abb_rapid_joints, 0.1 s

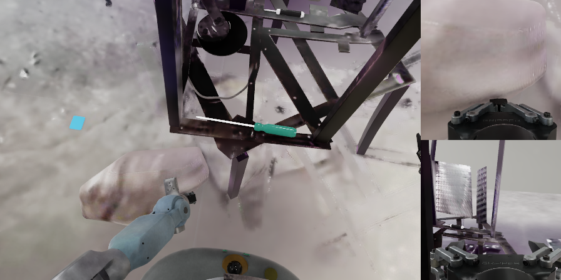R joints -95 62 73 135 41 -33 -23, 421 -327 742, 94 26 -23, 27 -96 1, 104. L joints 51 -75 13 -47 -68 12 -23, 350 181 45, 34 -3 -94, 31 -94 14, 0. Camera 120 59 1384, 32 5 -95, 16 -99 0
T_ROB_R: MoveAbsJ [-94.8,62.0,72.6,135.3,41.1,-32.9,-23.0], vmax, fine, tool0;
T_ROB_R: g_MoveTo 103.6;
T_ROB_L: MoveAbsJ [51.1,-74.9,12.8,-47.0,-67.7,11.8,-23.0], vmax, fine, tool0;
T_ROB_L: g_MoveTo 0.0;

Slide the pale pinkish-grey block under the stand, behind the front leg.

T_ROB_L: MoveAbsJ [47.5,-76.0,12.4,-43.8,-66.5,9.6,-22.2], vmax, fine, tool0;
